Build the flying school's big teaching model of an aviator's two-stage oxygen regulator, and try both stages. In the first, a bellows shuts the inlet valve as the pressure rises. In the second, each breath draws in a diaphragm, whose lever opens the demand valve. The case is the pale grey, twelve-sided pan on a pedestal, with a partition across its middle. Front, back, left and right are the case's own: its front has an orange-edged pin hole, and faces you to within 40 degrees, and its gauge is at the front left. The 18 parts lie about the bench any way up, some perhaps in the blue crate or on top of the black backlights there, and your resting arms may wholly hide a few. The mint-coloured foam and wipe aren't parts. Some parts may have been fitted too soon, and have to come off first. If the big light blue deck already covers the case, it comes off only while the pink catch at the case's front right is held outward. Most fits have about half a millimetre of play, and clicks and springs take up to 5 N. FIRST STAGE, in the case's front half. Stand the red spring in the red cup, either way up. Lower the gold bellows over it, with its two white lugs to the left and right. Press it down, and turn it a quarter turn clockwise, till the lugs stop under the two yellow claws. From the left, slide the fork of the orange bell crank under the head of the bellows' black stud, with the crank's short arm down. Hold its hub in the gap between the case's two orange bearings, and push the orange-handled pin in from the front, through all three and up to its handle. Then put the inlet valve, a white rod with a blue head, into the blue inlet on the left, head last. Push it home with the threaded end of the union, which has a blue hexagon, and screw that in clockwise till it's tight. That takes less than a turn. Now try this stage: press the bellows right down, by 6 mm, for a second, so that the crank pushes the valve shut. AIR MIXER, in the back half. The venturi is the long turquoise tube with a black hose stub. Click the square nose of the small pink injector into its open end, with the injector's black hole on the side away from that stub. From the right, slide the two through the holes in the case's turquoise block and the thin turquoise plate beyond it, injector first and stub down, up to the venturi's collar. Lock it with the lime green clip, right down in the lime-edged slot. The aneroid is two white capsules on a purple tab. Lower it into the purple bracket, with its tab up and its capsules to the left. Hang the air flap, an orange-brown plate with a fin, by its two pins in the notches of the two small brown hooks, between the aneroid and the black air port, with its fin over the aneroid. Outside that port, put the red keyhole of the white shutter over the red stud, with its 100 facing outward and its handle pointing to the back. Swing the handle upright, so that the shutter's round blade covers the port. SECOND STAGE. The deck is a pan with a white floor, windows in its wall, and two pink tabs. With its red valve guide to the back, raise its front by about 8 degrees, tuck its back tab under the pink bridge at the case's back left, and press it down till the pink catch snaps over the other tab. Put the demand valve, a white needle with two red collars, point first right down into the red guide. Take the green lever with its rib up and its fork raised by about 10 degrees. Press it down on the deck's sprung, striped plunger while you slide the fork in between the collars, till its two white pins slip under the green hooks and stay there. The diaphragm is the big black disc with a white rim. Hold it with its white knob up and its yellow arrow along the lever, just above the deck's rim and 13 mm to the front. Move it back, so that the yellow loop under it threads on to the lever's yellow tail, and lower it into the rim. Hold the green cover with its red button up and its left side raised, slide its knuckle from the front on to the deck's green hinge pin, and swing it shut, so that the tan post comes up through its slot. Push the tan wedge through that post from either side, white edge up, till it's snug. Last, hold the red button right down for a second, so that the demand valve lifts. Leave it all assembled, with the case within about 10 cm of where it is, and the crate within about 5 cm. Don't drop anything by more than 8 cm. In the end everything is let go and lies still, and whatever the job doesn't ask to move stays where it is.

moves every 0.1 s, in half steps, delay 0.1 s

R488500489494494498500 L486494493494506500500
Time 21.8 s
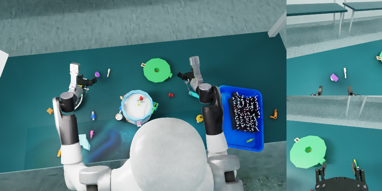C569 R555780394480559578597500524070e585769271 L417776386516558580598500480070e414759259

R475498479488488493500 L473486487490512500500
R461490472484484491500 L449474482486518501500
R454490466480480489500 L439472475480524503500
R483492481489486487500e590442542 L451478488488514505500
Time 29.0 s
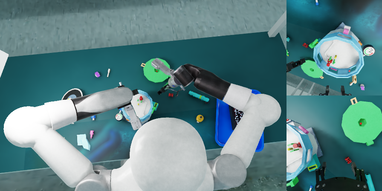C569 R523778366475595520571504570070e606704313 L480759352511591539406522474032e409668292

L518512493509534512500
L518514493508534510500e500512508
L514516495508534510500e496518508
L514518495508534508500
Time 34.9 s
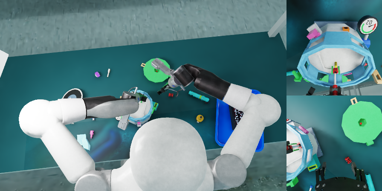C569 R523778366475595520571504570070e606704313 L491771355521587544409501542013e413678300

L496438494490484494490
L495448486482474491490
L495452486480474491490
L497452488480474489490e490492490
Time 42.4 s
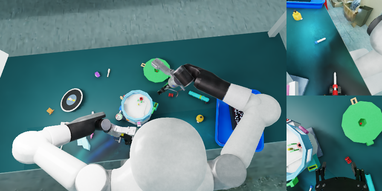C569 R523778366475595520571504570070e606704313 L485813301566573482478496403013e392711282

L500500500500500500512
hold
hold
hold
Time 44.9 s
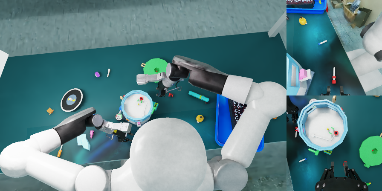C569 R513761353474596505498495600027e597678313 L476797303565574482479495402026e386704271

R491494486502484498500 L474458509502494502500
R491496486502484496500 L473458511502492502500
R485496479502478496500 L466446506500492502500
R483496475502476496500 L461438512500492502500
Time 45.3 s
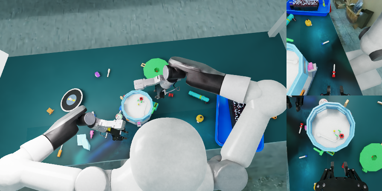C569 R511759350475597502484493598027e594674313 L469787304565574486484495401026e383701260

R489498483500484498500 L473456511
R489500483500484498500 L473458511502494500500
R485500479502480496500 L466448508500492502500
R481498475502476496500 L461440512502490502500
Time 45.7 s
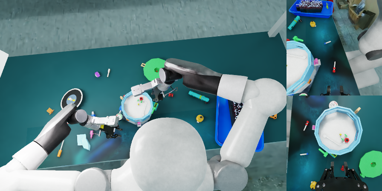C569 R508759346476597500470493595027e592672313 L463777305565575488488495401026e381700251

R487500481502482498500 L473456511502492500500
R489500483502484498500 L473458513502492502500
R485500477502480496500 L465448514500492502500
R481502473502476496500 L461440518500490502500
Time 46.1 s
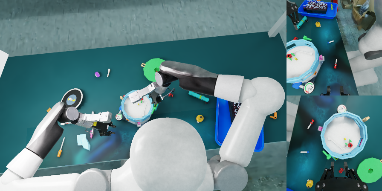C569 R505759342478598498457492590027e589670313 L456767307564576492493495400026e381700244

R487502481502482498500e490504506 L471458515502492502500
R487500481500484498500e490506506 L473460521502490502500
R483502475500480498500 L467452526500488502500
R479502475502476496500 L462446534502486502500
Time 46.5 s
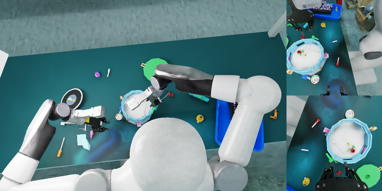C569 R502759338481598496445492583027e586670314 L450757311563577496500495400026e381700240

R487502481500484498500 L473462525500490502500
R487500483502484498500 L476470535500488504500
R485502481502478498500 L472472549498484504500
R481502475502474498500 L471468557498484504500
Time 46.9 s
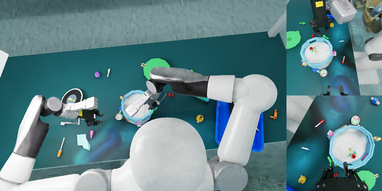C569 R499759334483598495433493574027e582669315 L444749318562579503510496401026e381700241

R489502485502484498500 L480478535498490504500
R489502485502484498500 L492492544498488504500
R487504481502478496500 L493500562496484506500
R485504479502476496500 L499504572498482506500
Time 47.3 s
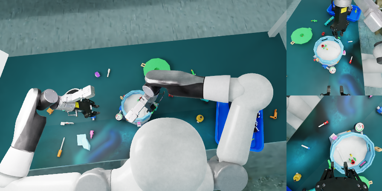C569 R497760330486599494423493564027e579668315 L440746328558581510521496402026e381698246

R487502487500484498500 L500504548500486504500
R488502489500484498500 L514516539498486504500
R487506487502478498500e474486495 L530524549498482504500
R487508481502476498500e472486495 L538530552498482506500
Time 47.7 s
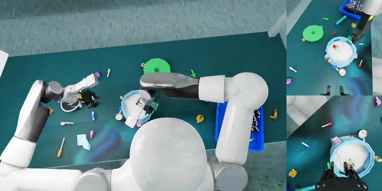C569 R494761327488599492415494552027e575668315 L442747340554582517534497406026e382696254

R494504492504486498500 L524522533498488504500
R494506492502486498500 L533526522498490504500
R492508490502478496500 L547532526500486504500
R491510488502476496500 L561538523498490504500e512514547
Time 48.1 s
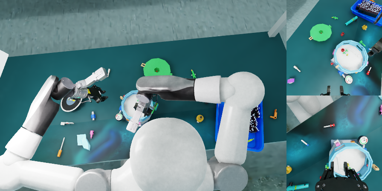C569 R493762325491599493408494540027e571666315 L448752348549584523544499410026e383695262

R492508492500484498500 L541528514498494504500e510516535
R492510492500484498500 L546530508498494502500
R492512490502480498500 L553534515498488502500
R493512488502478496500 L563540515498490504500
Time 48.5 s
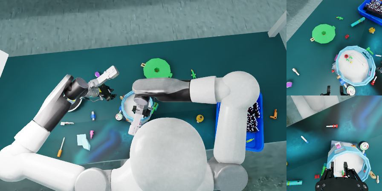C569 R491764323493600493404496526027e567666315 L458758353545585527551500414026e385697270

R494508492500484496500e480496497 L544528508
R492510490500480498500 L540534506498496500500
R490514492502474498500 L541546514498492502500
R492514492502478496500 L540546508496494502500
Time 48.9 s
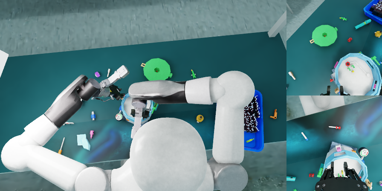C569 R490766321497600493401497511027e563667315 L467765356542586530556501417026e389700278

R492524490502478496500 L526542505
R494530490502478496500 L512542505
R495528488500482498500 L508540502e507502512
R496516494500490500500 L504526500e506494508
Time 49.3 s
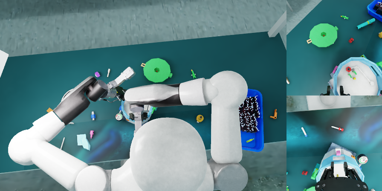C569 R489770319500600495400500494027e559668315 L472773358541586530558500418026e392703283

R498516498 L500510500
R500520498
R500522496e499524512
R500518498e501524512
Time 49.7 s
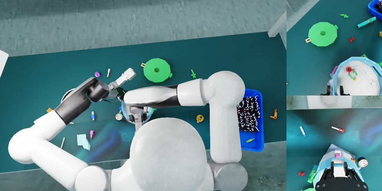C569 R488773318500600495400499491027e558669316 L472775358541586529558500418026e392703283

R498516494
R498514498500498500500
R500516498
R500512498 Le500486502
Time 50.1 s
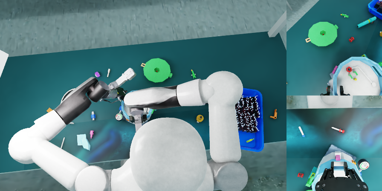C569 R488776318500600495400500491027e558673318 L472775358541586529558500418026e392702284

R500506498 Le500486502
Re504512506
Re504512506
hold
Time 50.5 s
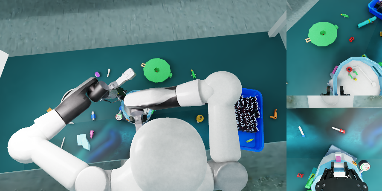C569 R488778318501600495400500490027e558674318 L472775358541586529558500418026e392701284

hold
hold
hold
hold
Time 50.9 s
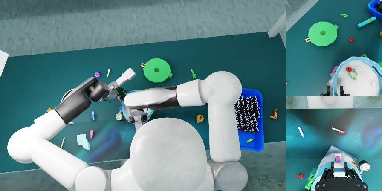C569 R488778318500600495400500490027e558674318 L472775358541586529558500418026e392701284

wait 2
L504510504
L508518506
L510522502
L506516502
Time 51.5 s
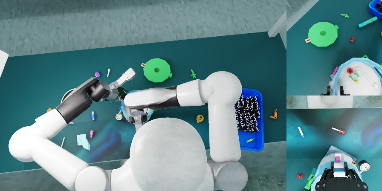C569 R488778318500600495400500490027e558675318 L473777359541586529558500419026e393702285

L506514502
L506514502
L506516502
L506516502
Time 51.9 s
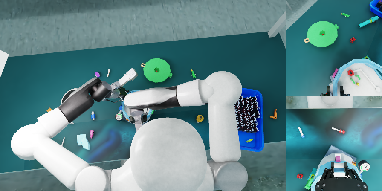C569 R488778318500600495400500490027e558675318 L475780360541586529558500418026e394703287

L504514502
L502508500500502500474
L500504498500502500474
L500502498500500500486
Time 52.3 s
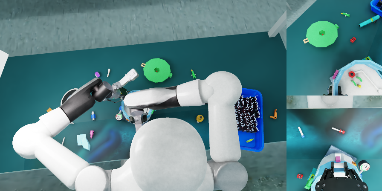C569 R488778318500600495400500490027e558675318 L476781360541586529558500418013e395703288

L500500498500500500490
L500502498500500500490
L498502498500500500490
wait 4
R500512500
R500522500
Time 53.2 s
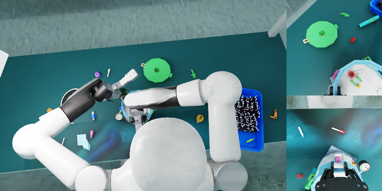C569 R488778318500600495400500490027e558675319 L476781360542586529557500418011e395704287

R502524498
R502516496
R502514498e502518506
R500516498e502522508
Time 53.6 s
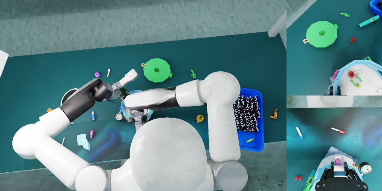C569 R488781318500600495400500490027e557677319 L476781360542586529557500418011e395704287

R498516494
R500514496
R500516498
R502512498
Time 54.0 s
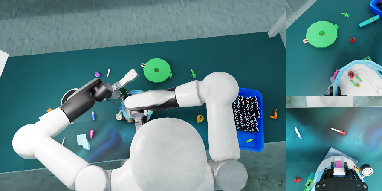C569 R488784318500600495400500491027e558680320 L476781360542586529557500418011e395704287

R500506498500500498473
R500502498500500500473e502510504
R500502498500500500485e506510504
R500502498498500500487
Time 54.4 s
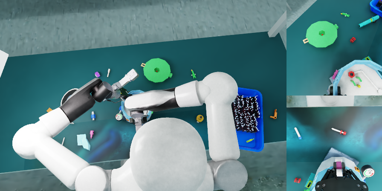C569 R488785318501600495400500491014e557681321 L476781360542586529557500418011e395704287

R500502498498500500487
R500502498500500500487
hold
hold
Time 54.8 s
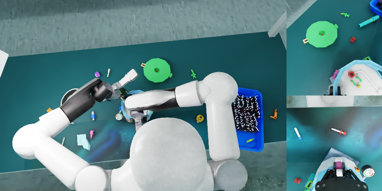C569 R488785318501600495400500491014e558681321 L476781360542586529557500418011e395704287

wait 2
R500502494
R501502488
R501502484
R501502484
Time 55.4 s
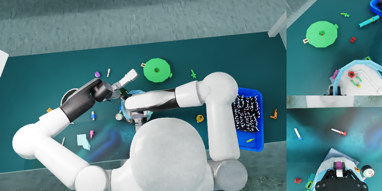C569 R488785317501600496400500491014e558681321 L476781360542586529557500418011e395704287

R501502488
R500502492
R500502492
R500502492
R500502492
R500502492
R500502492
R500502492
R500502492 L500498502490500500490
R500502492 L500496506482500497490
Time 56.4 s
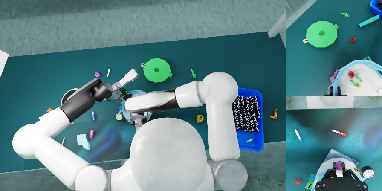C569 R488785316501600496400500491014e558681321 L476781360542586528557499418011e395703288

R500502492 L500496508480500497490
R500502492 L502496510482500499490
R500502492 L502496508490500500490
R500502492 L502498506
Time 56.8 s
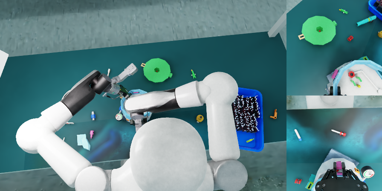C569 R488785316501600496400500491014e558681321 L475781360543589517557488419011e398702292

R500502492
R500502492
R500502492
R500502492
R500502492
R500502492
R500502492498498500514
R500502492498498500514
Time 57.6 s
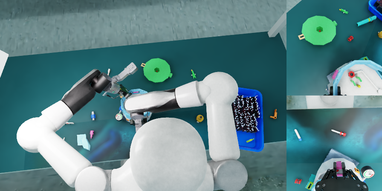C569 R488785316500600496400500491015e558681321 L475781361543589516557487419011e399702293

R500500494498498500511
hold
hold
hold
